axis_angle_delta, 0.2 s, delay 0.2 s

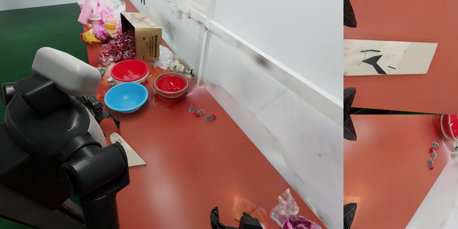R 261 -548 246, 71 41 -58, 50 -87 0, 92. L 241 228 58, -11 -73 -67, -99 15 -1, 88. Camera -18 -500 966, 51 44 -73, 65 -76 0

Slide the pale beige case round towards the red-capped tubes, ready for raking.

left position: -0.1 -0.1 -3.7; rotation: -0.62 0.61 0.49 0.3; gripper: 8.6
